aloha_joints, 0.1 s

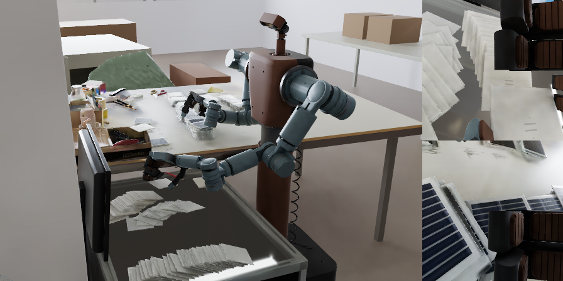R joints 109 -119 60 77 -109 -132 -81, 280 -425 156, 56 -2 -83, 47 83 29, 145, tips -79 -43 124, -125 -204 91, -100 -217 86, -14 -81 62, 5 -92 52. L joints -119 -97 -103 50 -71 -66 -49, 564 121 54, 33 29 -90, 72 -70 4, 88, tips -69 64 112, -97 170 112, -71 179 110, -12 83 61, 8 92 53. Camera 942 1738 838, -32 -88 -34, -94 34 0
[-2.083, -1.684, -1.794, 0.874, -1.246, -1.145, -0.864, 0.60, -0.069, 0.064, 0.112, -0.097, 0.170, 0.112, -0.071, 0.179, 0.110, -0.012, 0.083, 0.061, 0.008, 0.092, 0.053, 1.902, -2.083, 1.042, 1.341, -1.900, -2.297, -1.421, 1.00, -0.079, -0.043, 0.124, -0.125, -0.204, 0.091, -0.100, -0.217, 0.086, -0.014, -0.081, 0.062, 0.005, -0.092, 0.052]

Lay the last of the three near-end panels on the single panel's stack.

[-2.051, -1.681, -1.780, 0.933, -1.247, -1.179, -0.897, 0.48, -0.070, 0.065, 0.113, -0.097, 0.171, 0.112, -0.071, 0.179, 0.110, -0.012, 0.083, 0.061, 0.008, 0.092, 0.053, 1.902, -2.083, 1.042, 1.341, -1.900, -2.297, -1.421, 0.99, -0.079, -0.043, 0.124, -0.125, -0.204, 0.091, -0.101, -0.217, 0.086, -0.014, -0.081, 0.062, 0.005, -0.092, 0.053]
